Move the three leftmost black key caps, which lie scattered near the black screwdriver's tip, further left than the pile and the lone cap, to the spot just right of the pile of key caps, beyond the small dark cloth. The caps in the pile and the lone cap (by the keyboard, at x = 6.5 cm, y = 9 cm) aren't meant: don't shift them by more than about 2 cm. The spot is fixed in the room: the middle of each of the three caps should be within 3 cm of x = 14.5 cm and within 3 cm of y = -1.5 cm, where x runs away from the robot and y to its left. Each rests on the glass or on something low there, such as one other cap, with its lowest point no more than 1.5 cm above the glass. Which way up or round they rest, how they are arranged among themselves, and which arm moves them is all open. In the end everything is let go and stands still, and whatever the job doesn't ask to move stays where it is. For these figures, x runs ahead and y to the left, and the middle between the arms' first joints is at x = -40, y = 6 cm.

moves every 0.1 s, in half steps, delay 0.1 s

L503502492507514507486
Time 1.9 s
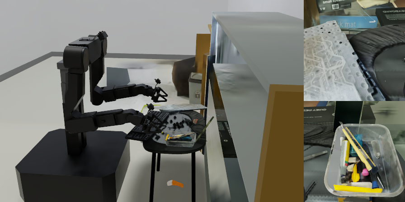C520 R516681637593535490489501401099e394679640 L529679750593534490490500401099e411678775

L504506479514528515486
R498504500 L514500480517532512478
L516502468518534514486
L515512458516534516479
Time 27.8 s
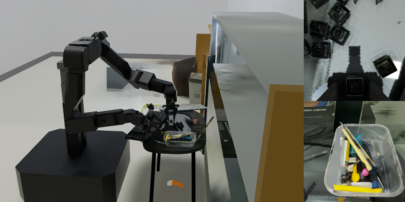C520 R516681637593535490489501401099e394679640 L533701704503590456400501494019e481646780

L498500496500500500490
L498500496498500500494
L498500496498500500494
L498500498500500500494
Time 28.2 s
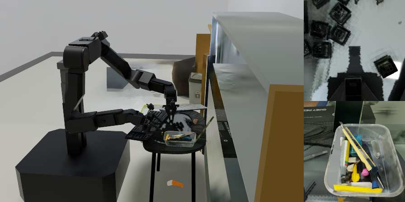C520 R516681637593535490489501401099e394679640 L533701704504590456400501494015e481646780

L498478498
L498456496
L502442482496492498490
L509436471496482496490
L509452443494476497490
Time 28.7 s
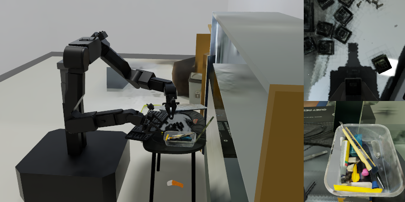C520 R516681637593535490489501401099e394679640 L534696704505591459401500488015e481646779

L503474417494472497490
L490486417494482499490
L490486417492484501490
L510488426496472498490
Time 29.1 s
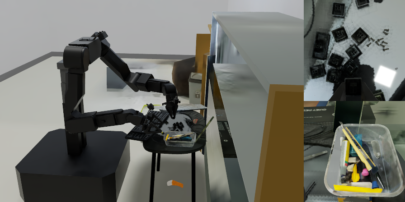C520 R516681637593535490489501401099e394679640 L536692693514591460405500469015e480650772

L502490433494478501490
L494498426494482503490
L505506441498474502490
L501508439496478504490
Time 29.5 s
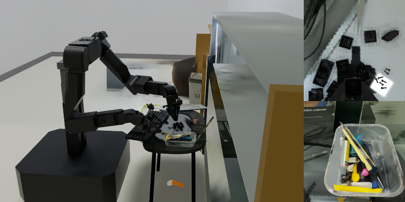C520 R516681637593535490489501401099e394679640 L539691682522590463413502451015e479652762

L493504457496490502490
L494518481498490502490
L499528494500486502490e495504491
L493534489498490504490e497504488
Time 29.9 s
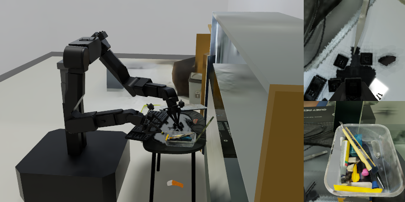C520 R516681637593535490489501401099e394679640 L540692676526590465419501442015e479653755

L488526483500496502490
L488518483498496504490
L486518482
L488520485
